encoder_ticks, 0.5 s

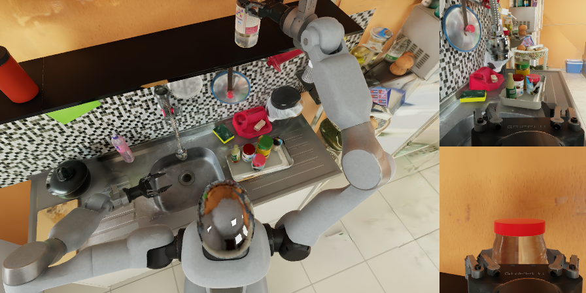R joints -84 -66 66 60 147 -25 -20, 643 -110 836, 82 57 0, 57 -82 -1, 79. L joints 31 28 46 -120 -81 -32 48, 320 242 209, 46 -86 -21, -88 -47 0, 66. Camera -177 11 1243, 54 -1 -84, -5 -100 -2
1094,1293,2797,2735,3716,1762,1825,79,2404,2364,2567,681,1126,1680,2594,66

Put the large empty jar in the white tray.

1083,1272,2803,2675,3717,1727,1806,60,2404,2364,2567,681,1126,1680,2594,66
